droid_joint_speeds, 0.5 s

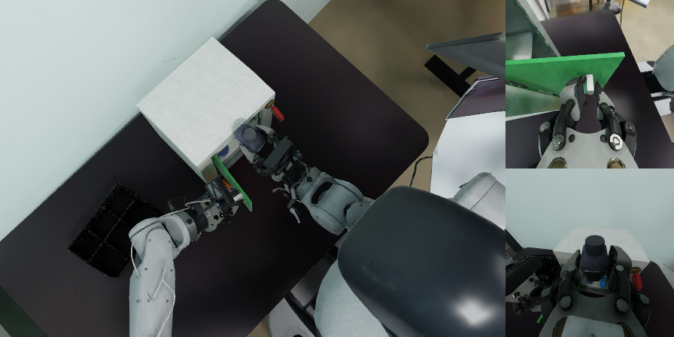R joints -90 -91 53 -130 -113 21 37, 441 -50 368, 99 11 0, 11 -99 0, 47. L joints 18 -43 -7 -87 44 -57 1, 382 56 210, -17 -85 -50, -98 20 0, 12. Camera 253 126 1334, 14 -13 -98, -70 -71 0

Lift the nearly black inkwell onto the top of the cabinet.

[0.31, -0.24, 0.09, 0.38, -0.12, 0.09, 0.04, 0.98, 0.00, 0.00, 0.00, 0.00, 0.00, 0.00, 0.00, 1.00]
